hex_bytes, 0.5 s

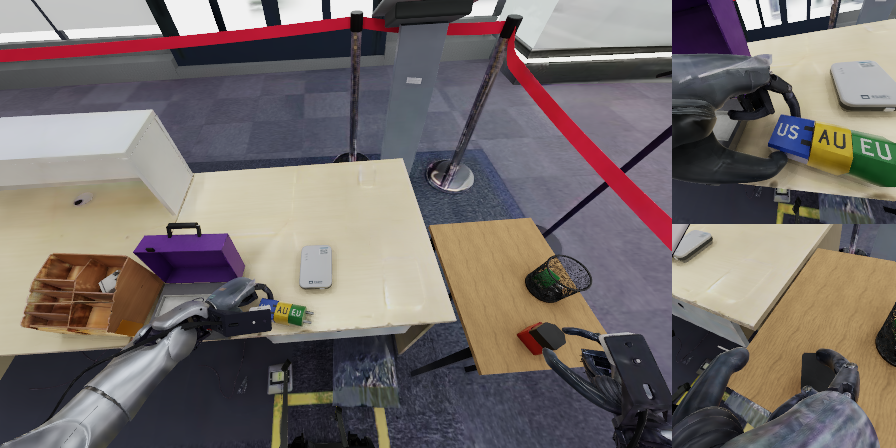R 404 522 86, -48 61 63, 84 11 53, 63, tips 73 72 134, 63 153 132, 38 110 68, 21 117 74, -1 120 70. L -194 611 181, 49 87 -10, -18 0 -98, 44, tips 54 -92 137, 44 -153 138, 17 -116 74, -1 -125 83, -22 -128 77. Camera 638, -3 82 58, 100 3 0

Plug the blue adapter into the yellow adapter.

70C8FC75A6D47337F25B4800800800800800800800800800800800800800800800800800800800800800B59800800800800800800800800800800800800800800800
